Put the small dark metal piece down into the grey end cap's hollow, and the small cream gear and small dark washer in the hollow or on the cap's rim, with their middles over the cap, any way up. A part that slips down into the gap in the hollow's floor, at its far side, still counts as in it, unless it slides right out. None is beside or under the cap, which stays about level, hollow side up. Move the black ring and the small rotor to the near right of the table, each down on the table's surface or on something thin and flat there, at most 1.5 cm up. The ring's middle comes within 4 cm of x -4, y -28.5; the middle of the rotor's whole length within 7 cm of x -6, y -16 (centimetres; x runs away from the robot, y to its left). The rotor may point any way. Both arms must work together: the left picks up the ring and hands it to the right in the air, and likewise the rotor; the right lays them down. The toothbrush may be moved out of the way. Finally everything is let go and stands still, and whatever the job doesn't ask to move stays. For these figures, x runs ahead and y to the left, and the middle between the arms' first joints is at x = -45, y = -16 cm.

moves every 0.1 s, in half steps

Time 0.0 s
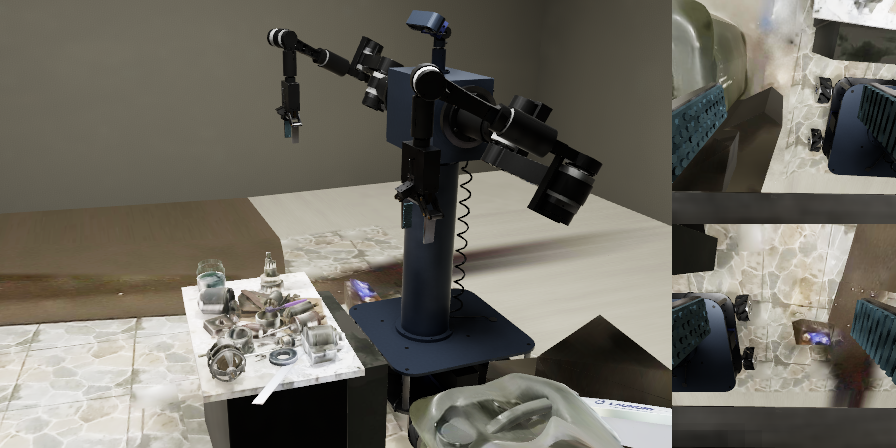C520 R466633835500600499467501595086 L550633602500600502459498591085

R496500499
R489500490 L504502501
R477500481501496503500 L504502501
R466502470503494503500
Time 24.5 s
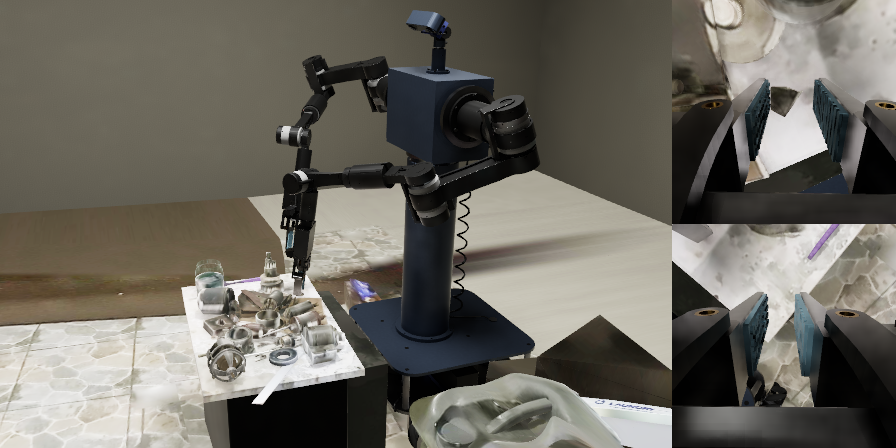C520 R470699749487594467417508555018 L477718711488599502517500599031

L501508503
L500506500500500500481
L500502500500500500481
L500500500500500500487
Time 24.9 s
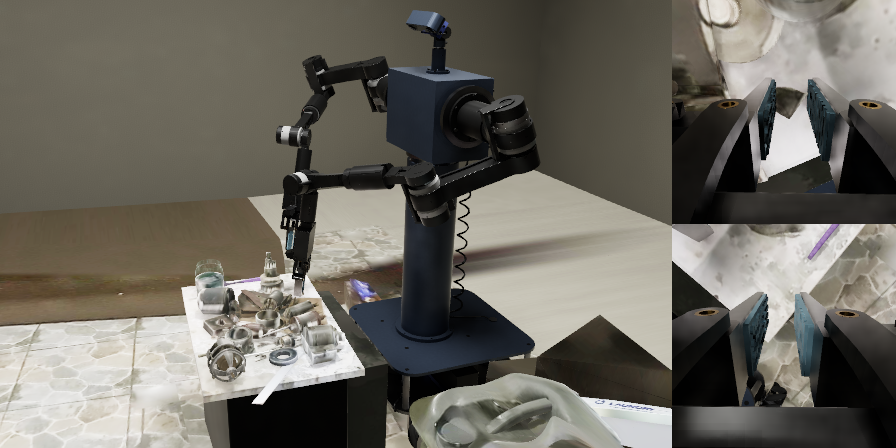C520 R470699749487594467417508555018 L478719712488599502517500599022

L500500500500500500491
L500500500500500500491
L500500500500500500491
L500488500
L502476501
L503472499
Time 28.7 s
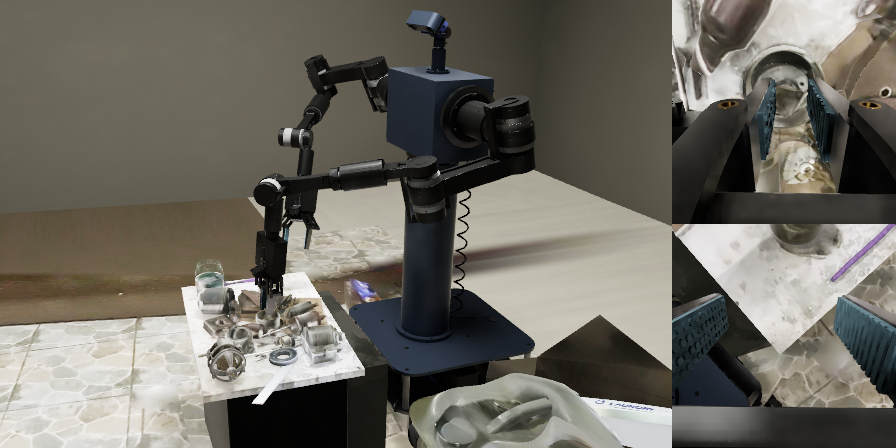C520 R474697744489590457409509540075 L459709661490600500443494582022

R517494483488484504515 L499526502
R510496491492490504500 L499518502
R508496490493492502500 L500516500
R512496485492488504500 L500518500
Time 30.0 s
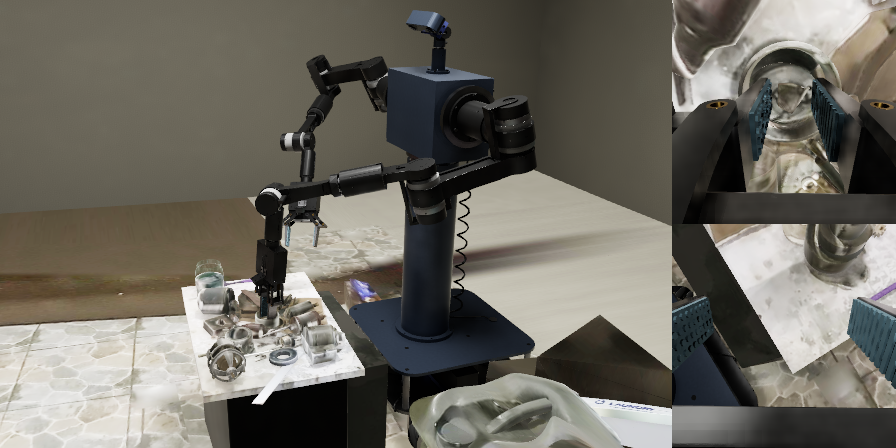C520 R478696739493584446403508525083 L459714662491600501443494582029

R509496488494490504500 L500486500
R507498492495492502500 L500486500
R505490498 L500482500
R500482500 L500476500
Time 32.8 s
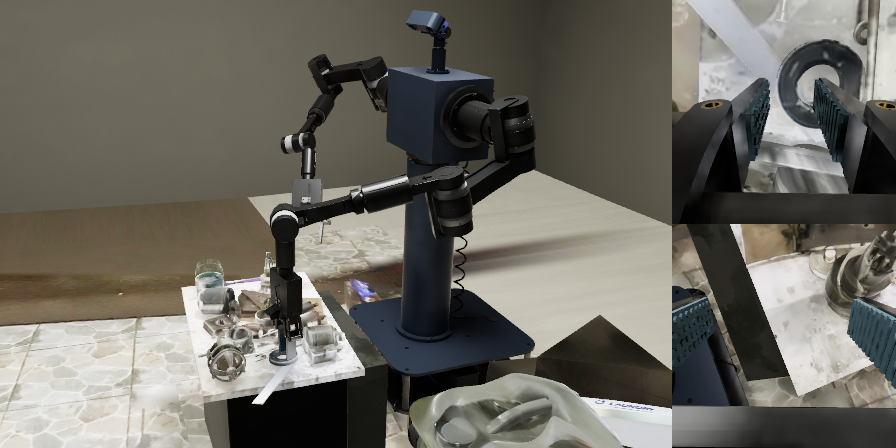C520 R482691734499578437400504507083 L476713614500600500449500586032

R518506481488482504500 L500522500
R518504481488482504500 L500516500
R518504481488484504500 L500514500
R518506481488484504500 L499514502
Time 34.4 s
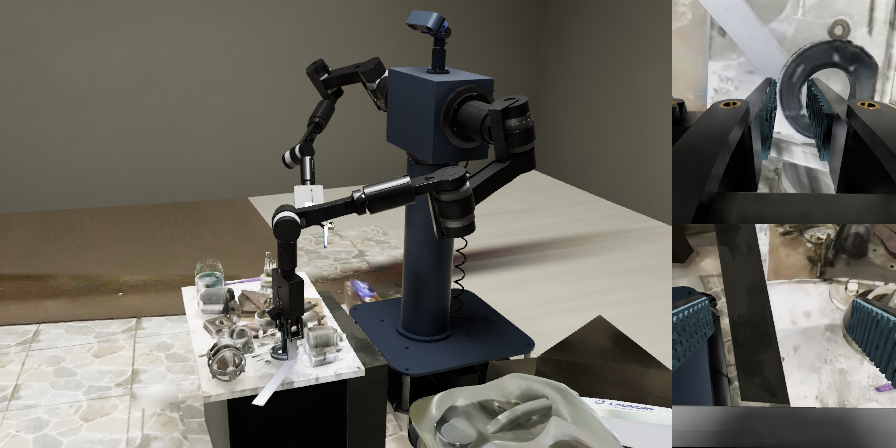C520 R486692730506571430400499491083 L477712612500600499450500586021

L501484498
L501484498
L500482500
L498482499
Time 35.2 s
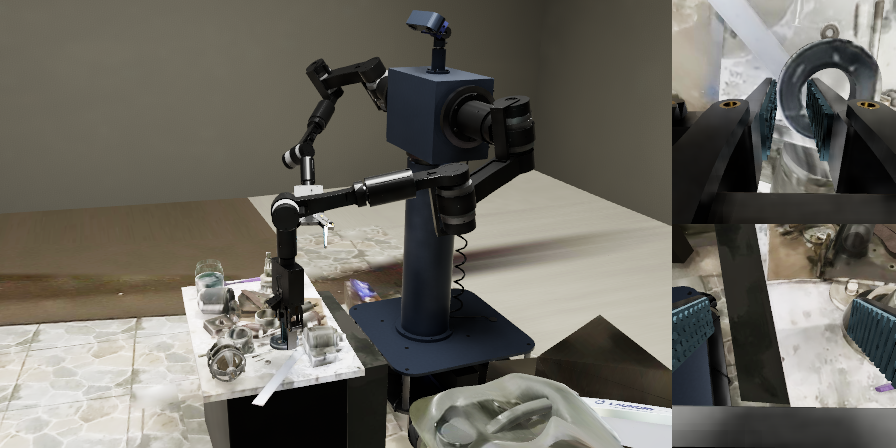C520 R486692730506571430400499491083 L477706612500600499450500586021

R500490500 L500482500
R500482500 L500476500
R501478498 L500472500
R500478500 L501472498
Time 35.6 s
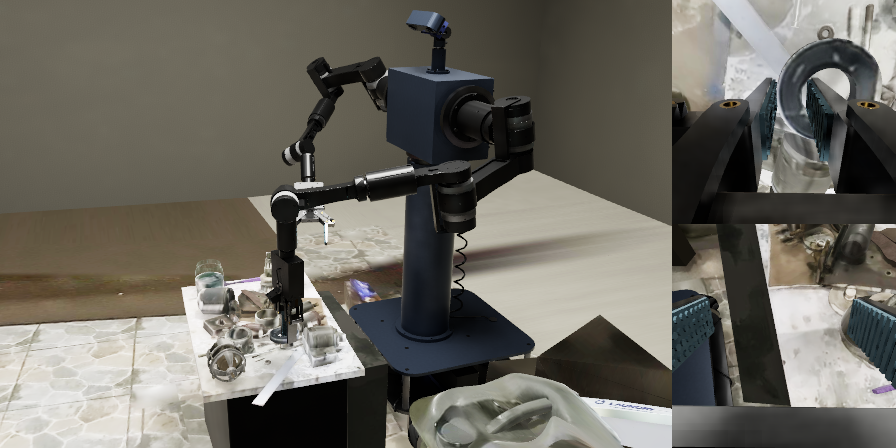C520 R487689729506571430400499491083 L477701612500600499450500586021

R500486500 L500484500
R500496500 L500494500
hold
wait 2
L495500526500504500490
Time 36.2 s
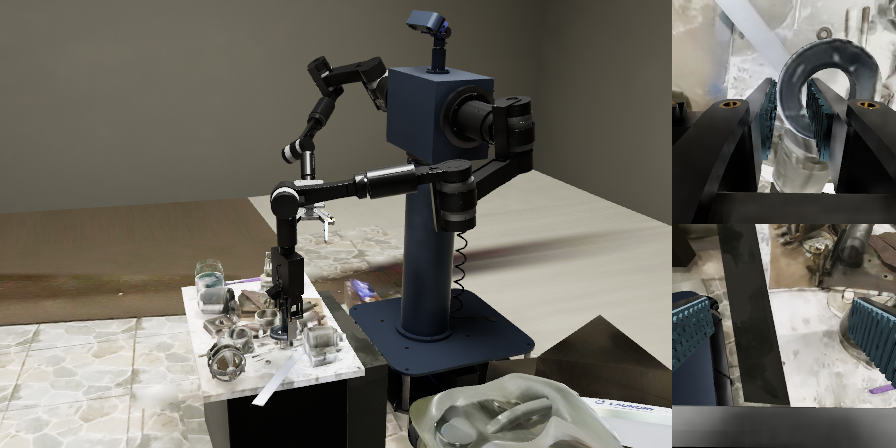C520 R487688729506571430400499491083 L477699612500600499450500587021

L487500593500514500490
L486500678501524498490
L498498742501534498490
L520492776501540498490
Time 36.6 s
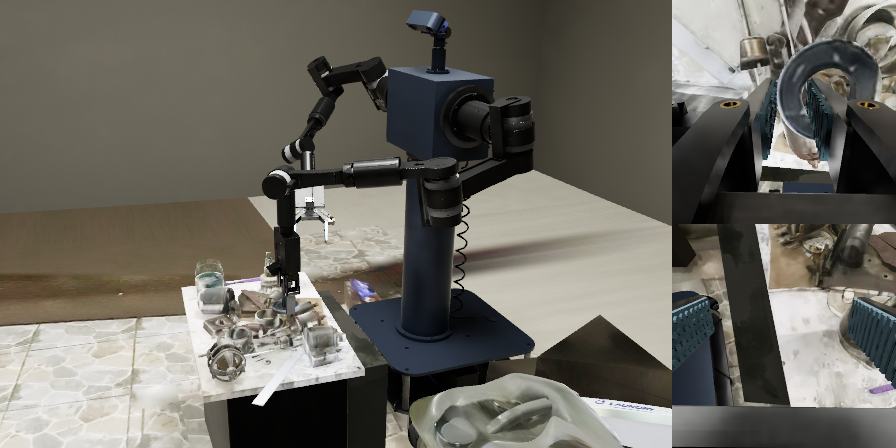C520 R487688729506571430400499491083 L476698652500600500466500594021

L543486776500540500490
L560482748499538502490
L561482693501530503490
L545488617501518503490
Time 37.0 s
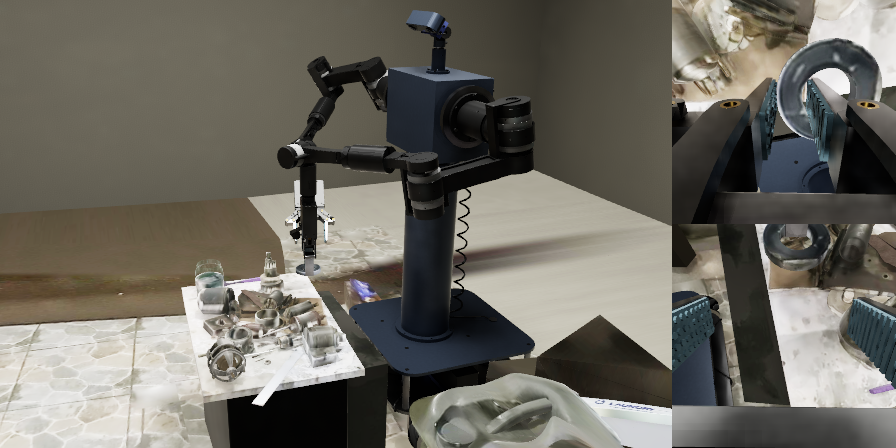C520 R487688729506571430400499491083 L487695698499600501489499599021

L518496543500508500490
L504500508
hold
hold
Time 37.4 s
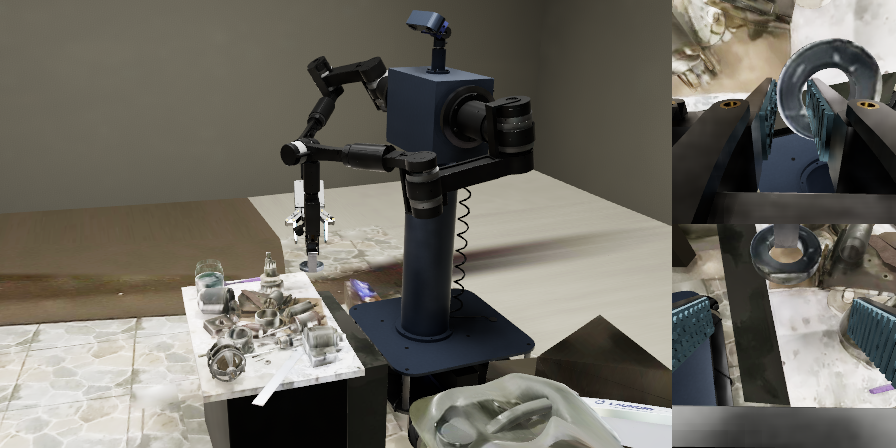C520 R487688729506571430400499491083 L488695701500600500491500600021

hold
R499504491
R498516465
R501526434
R507530411
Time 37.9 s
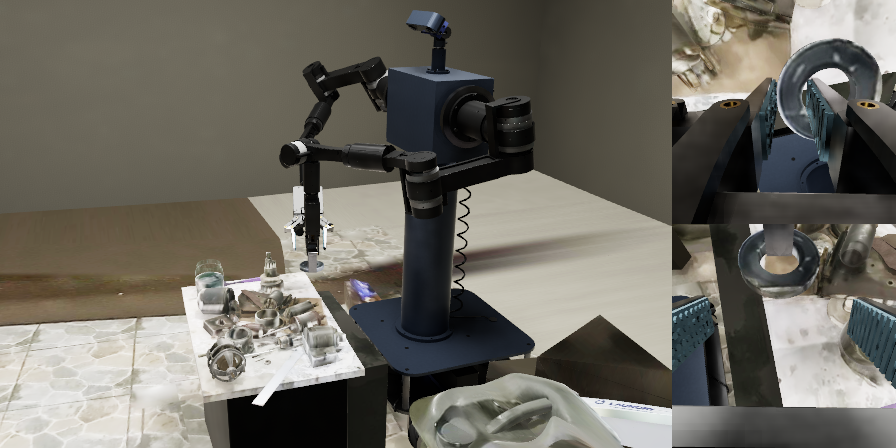C520 R486692720505571430400499492083 L488695701500600500491500600021

R513528400
R516520410
R516510440
R507502475
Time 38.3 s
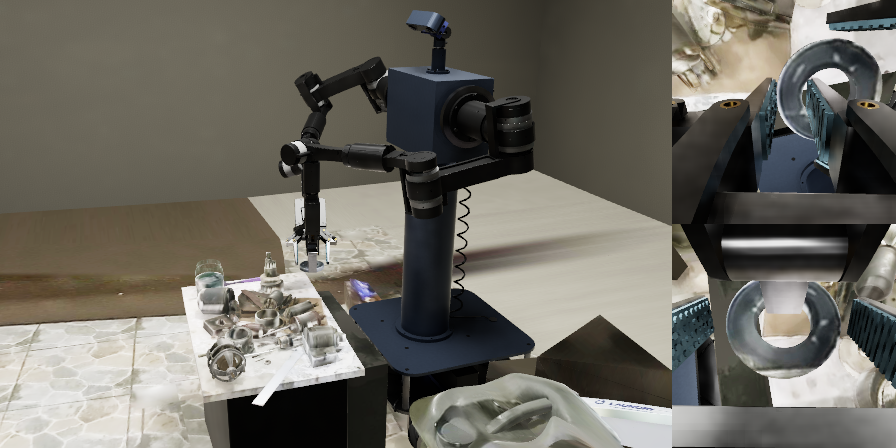C520 R489695705506571430400499491083 L488695701500600500491500600021

R502500494
hold
hold
hold
R500500500500500500477
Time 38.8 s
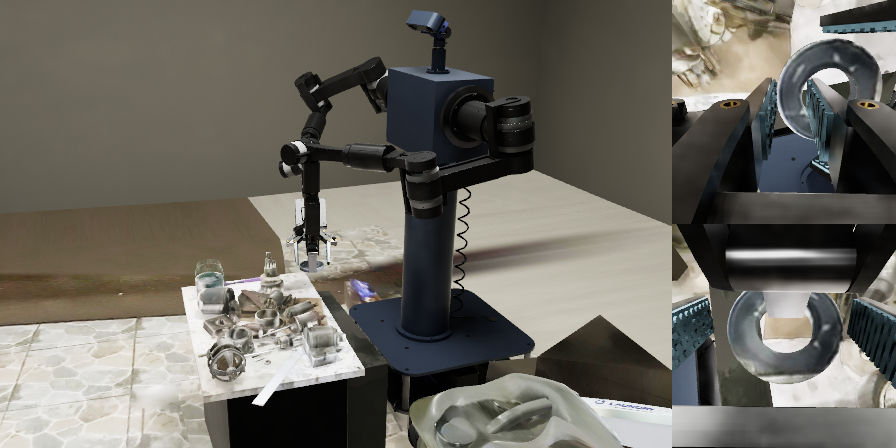C520 R489695705506571430400499491081 L488695701500600500491500600021

R500500500500500500477
R500500500500500500482
R500500500501500498491
R500500500501500498491
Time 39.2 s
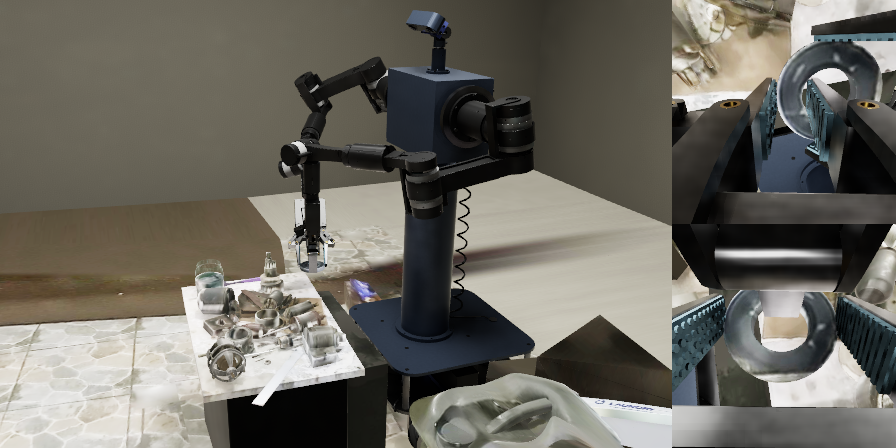C520 R488695705506571430400499490070 L489695701500600500491500600021

R500500500500500500491
hold
hold
hold
hold
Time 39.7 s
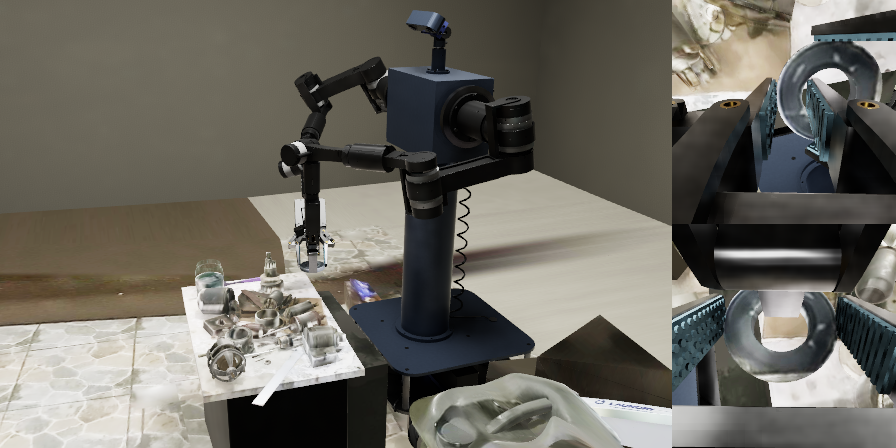C520 R488695705506571430400499491070 L489695701500600500491500600021

L499500502500500500514
L500500500500500500512
L500500500500500500510
hold
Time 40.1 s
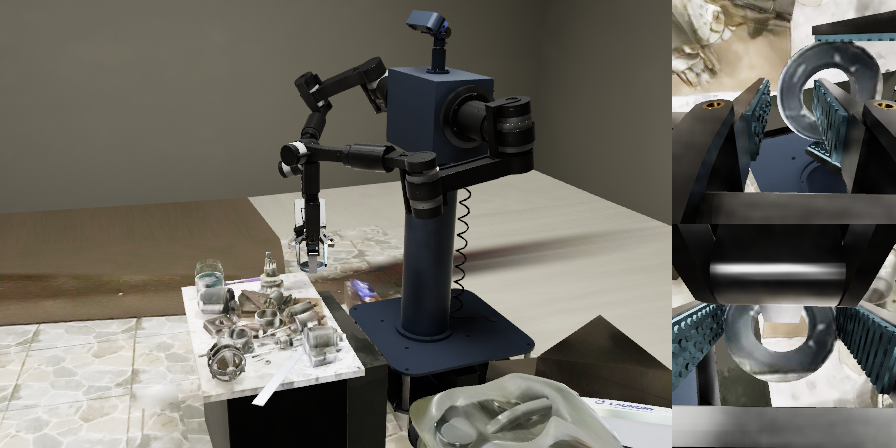C520 R488695705506571430400499491070 L489695701500600500491500600031

hold
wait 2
L500488496
L500478494
L500474494
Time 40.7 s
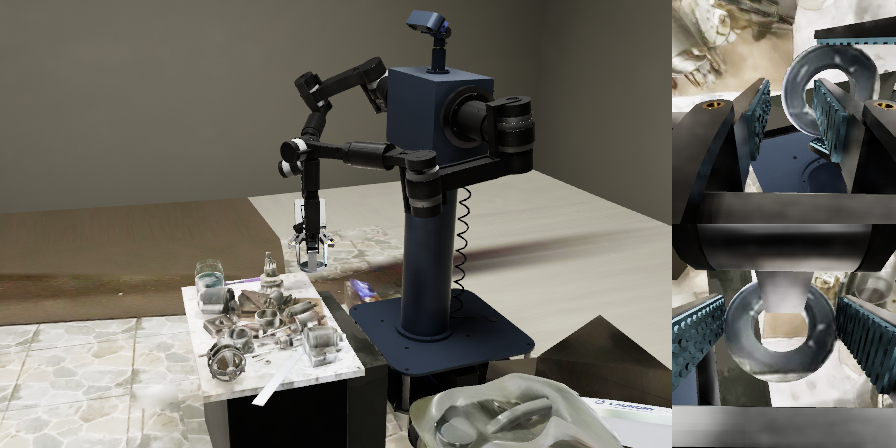C520 R488695705506571430400499491070 L488692700500600500491500600031

L500474494
L500484496
L500496500
hold
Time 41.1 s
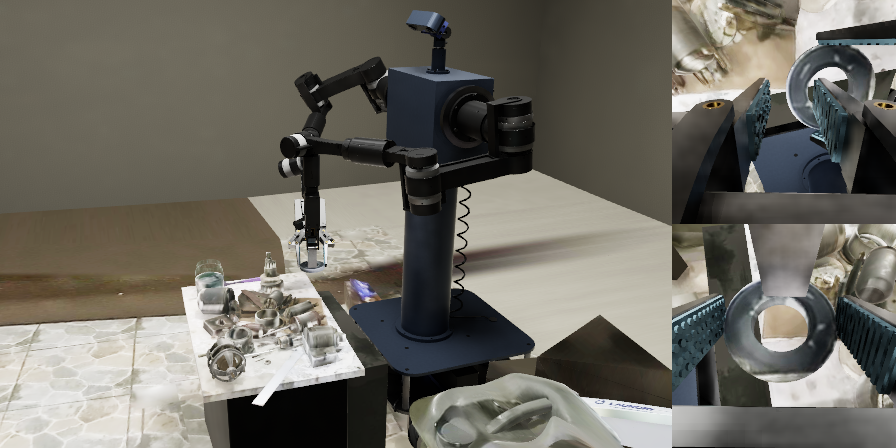C520 R488695705506571430400499491070 L488690700499600500491500600031

hold
R495504507
R490516522499500497490
R481530540
R470540559500504496490
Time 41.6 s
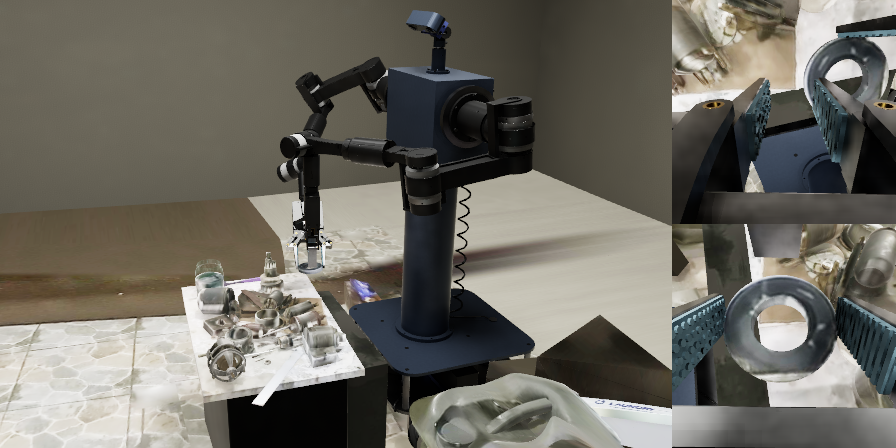C520 R486699710507570429401500490070 L488690700499600500491500600031

R462548574501504496490
R457552582501506498490
R455550582501508498490
R458546578501508498490
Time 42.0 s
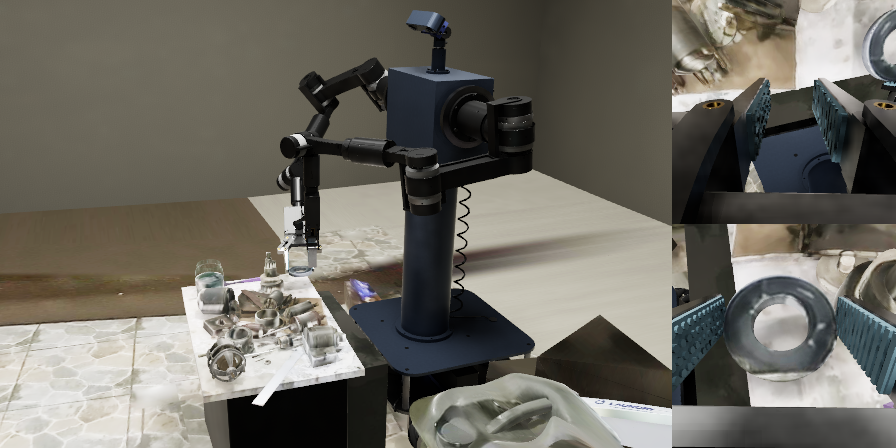C520 R477709726505570429400501493070 L488690700499600500491500600031

R465536566502508501490
R478522543502506501490
R491508518
hold
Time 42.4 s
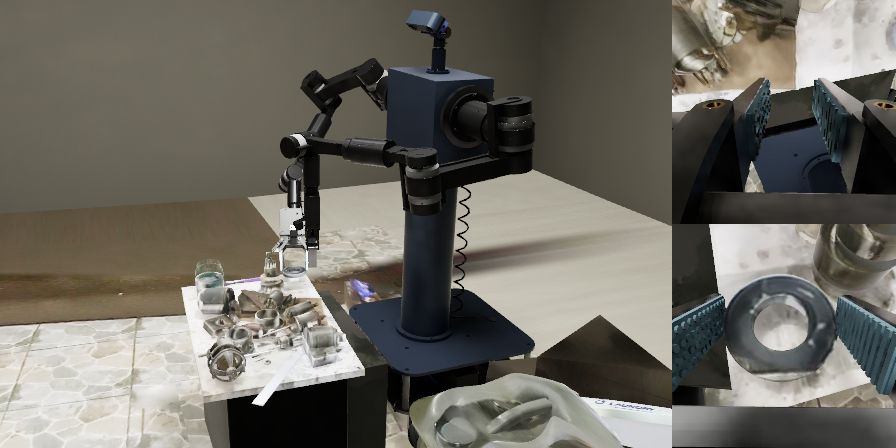C520 R473713734503571430400500496070 L488690700499600500491500600031

hold
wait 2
R500508500
R500516500
R503512499
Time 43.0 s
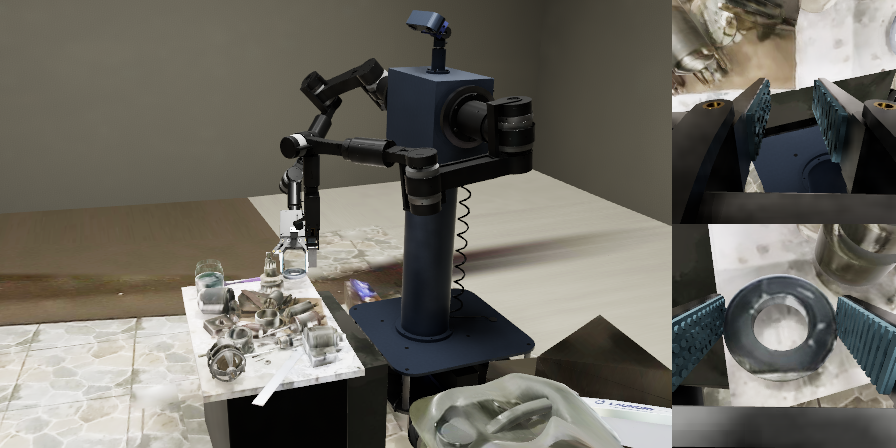C520 R473715734503571430400500496070 L488690700499600500491500600031

R503510499
R500514500
R500514500
R500508500
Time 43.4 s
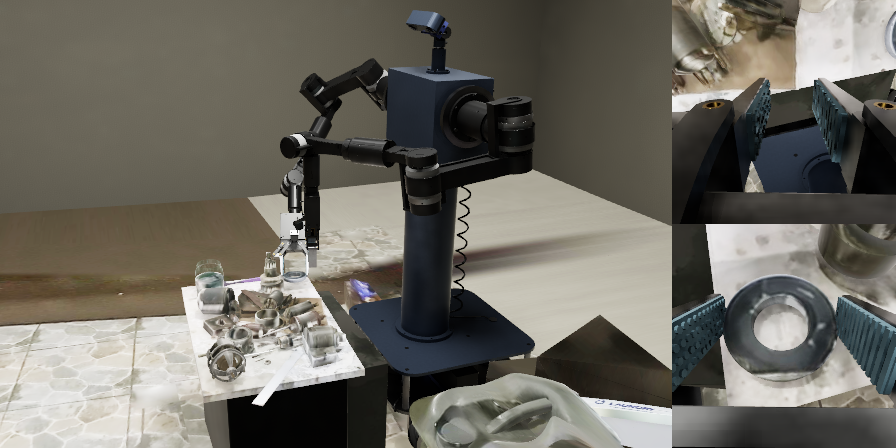C520 R473717734503571430400500496070 L488690700499600500491500600031

R500502500500500500516
R500500500500500500516
R500500500500500500514
R500500500500500500506
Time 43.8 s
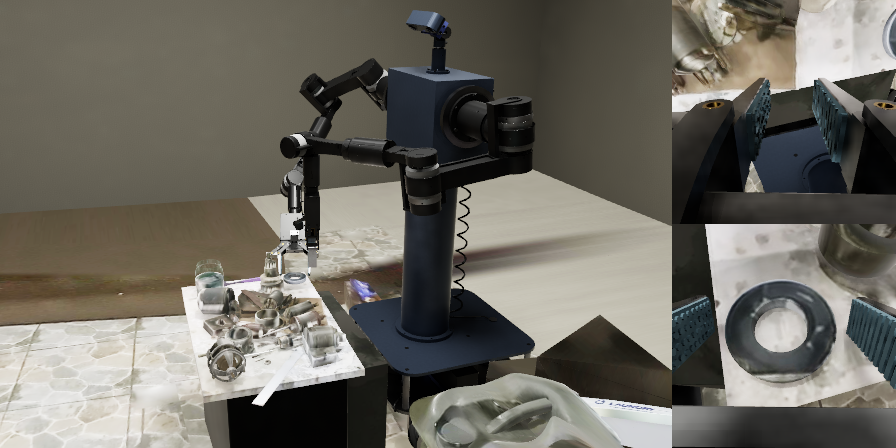C520 R473718734503571430400500496083 L488690700499600500491500600031

hold
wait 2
R500488500
R500476500
R500472500
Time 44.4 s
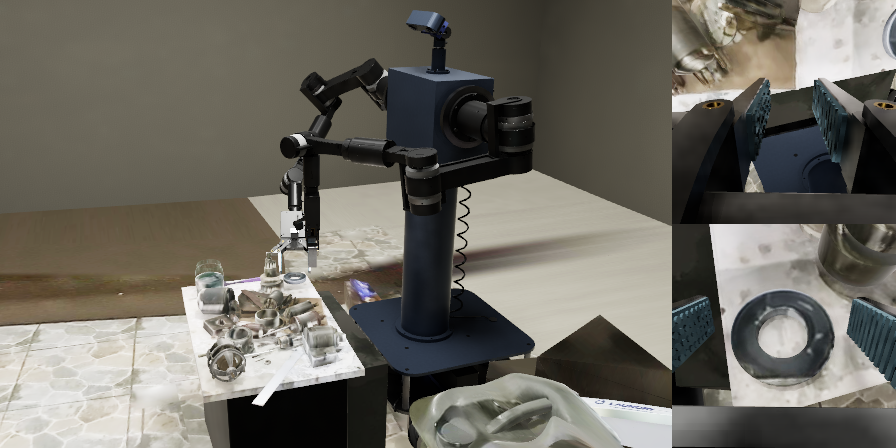C520 R473715734503571429400500496083 L488690700499600500491500600031

R500472500
R498484499
R498496499
hold
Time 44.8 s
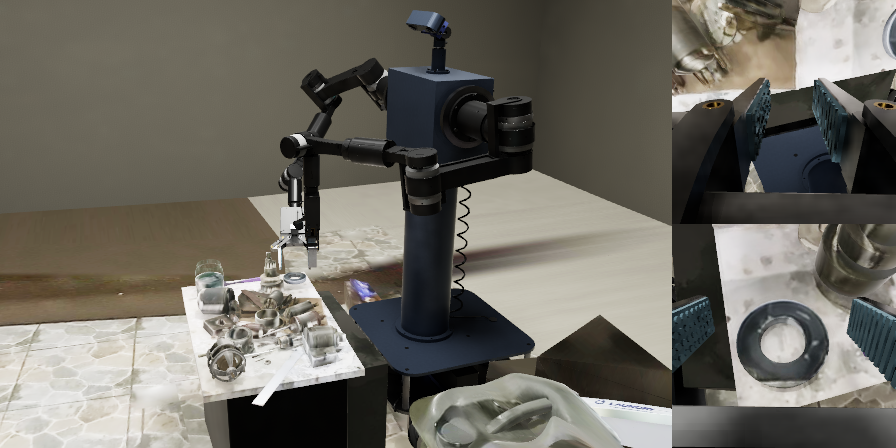C520 R473712734503571429400500496083 L488690700499600500491500600031

hold
L479506475499492502500
L432526407501474503500
L387552316502454505500
L380568236499440508500
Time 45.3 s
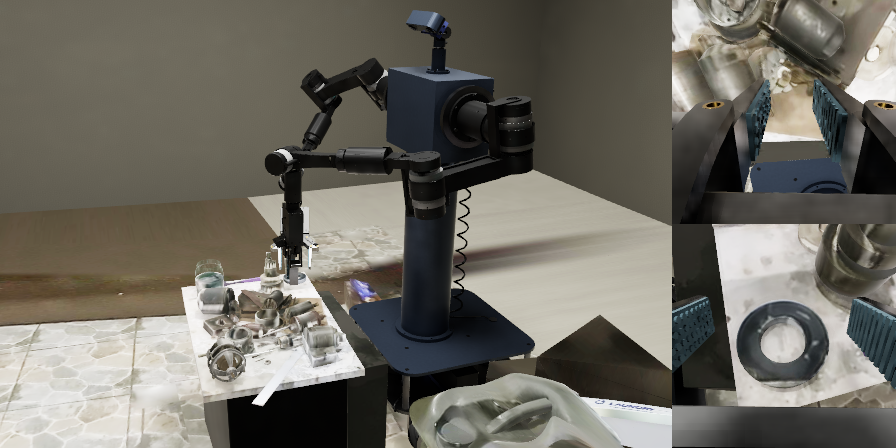C520 R473712734503571429400500496083 L472697673496600501468498595031

L411570197495438509500
L455560217493446508500
L488538308494464504500
L499516421496486500500
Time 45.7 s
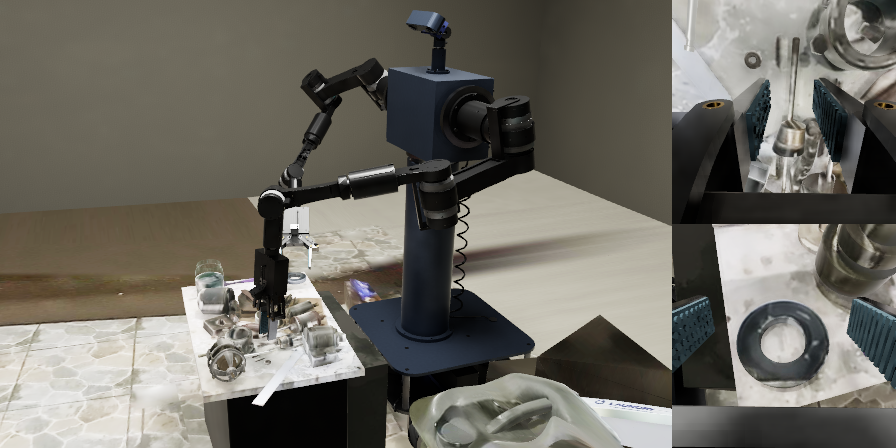C520 R473712734503571429400500496083 L463707624492600494440500580031

L500504487
hold
hold
hold
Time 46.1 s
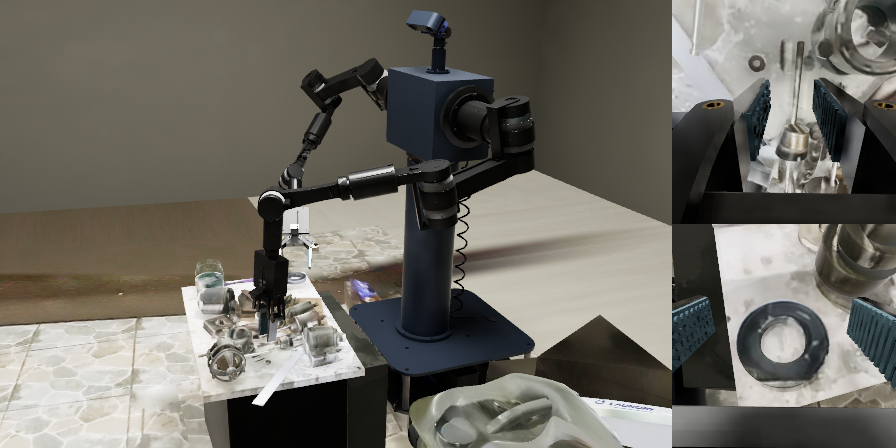C520 R473712734503571429400500496083 L463707624493600494439500579031

R507492498504504500478 L498502510503508499500
R514484497509506499478 L497506520503516497500
R515480495510504502483 L498512516501510498500
R513480494510504502500 L500516506
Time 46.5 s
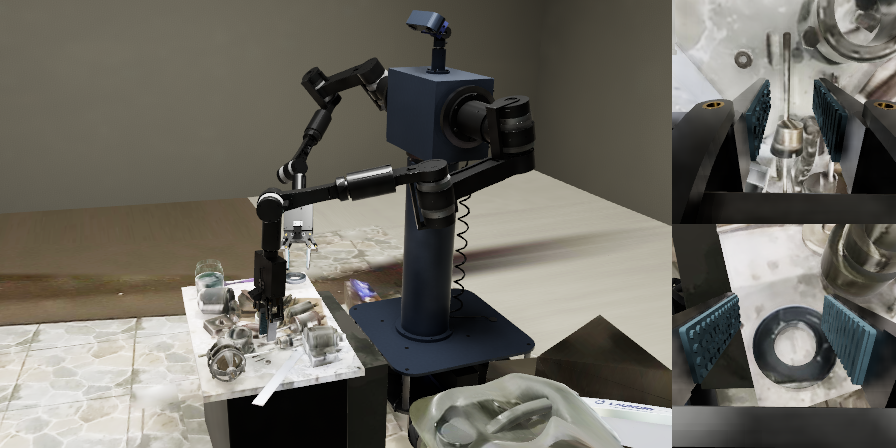C520 R476710733501574433400502501055 L462708627493600496445500584031

R513480494510504502506 L500518500
R513480494510504502500 L500518500
R515480493512504502500 L500522500
R515482493512504502500 L500526500
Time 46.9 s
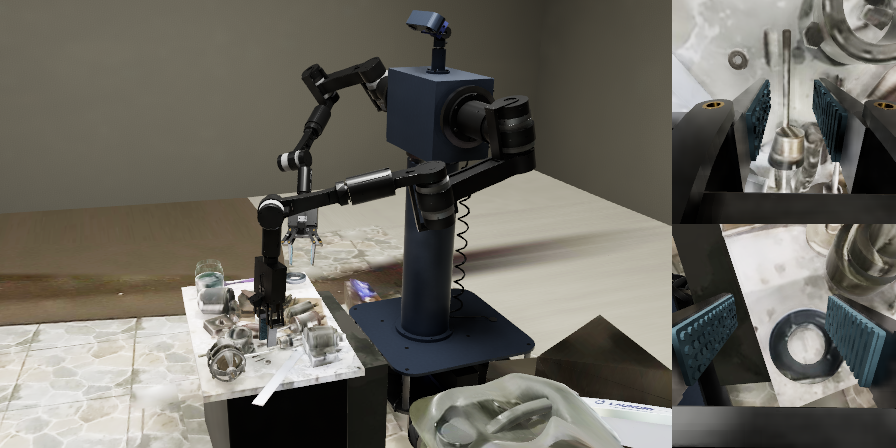C520 R479705733498580441400502506060 L462713627493600496445500584031

R515480493510502502500 L501528503
R515480493510504502500 L501528503
R508488495506502500500 L499516502500500500469
R501496496 L499504502500500500469
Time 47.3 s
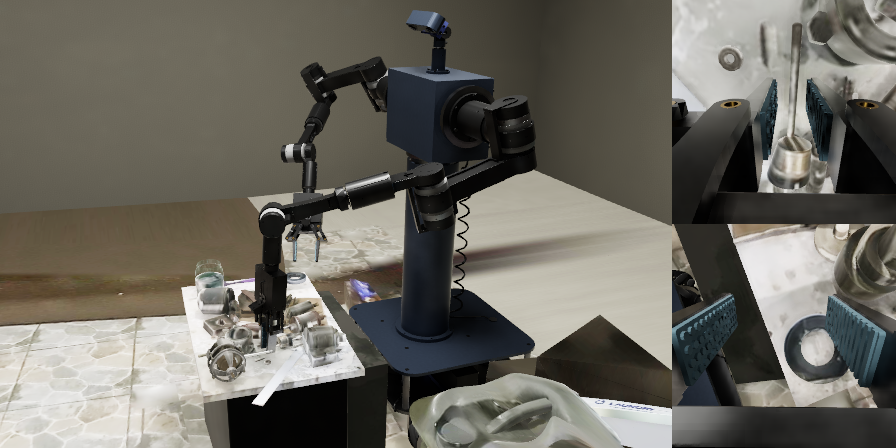C520 R482702731497584445400501508060 L462717627494600496445500584020

L500500500500500500480
L500500500500500500481
L500500500500500500481
R507492498504504500500 L497498497
R512484496508506501500 L493494495
